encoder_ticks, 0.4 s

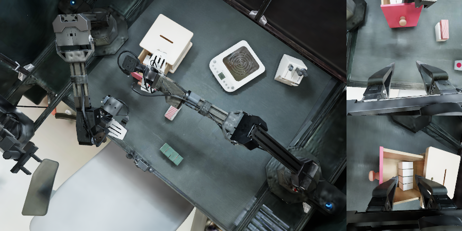R joints 6 54 -53 -23 64 -4, -2 202 79, 30 46 -84, 89 18 42, 42. L joints -48 27 -3 19 97 -148, -222 185 81, 59 8 -80, 10 -99 -2, 56. Camera -243 -85 1218, 12 9 -99, 61 -79 0
2115,2659,1444,1792,2772,2005,42,1496,2353,2014,2264,3156,368,56

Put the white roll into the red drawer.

2124,2644,1423,1798,2798,1999,43,1496,2353,2014,2264,3156,368,56
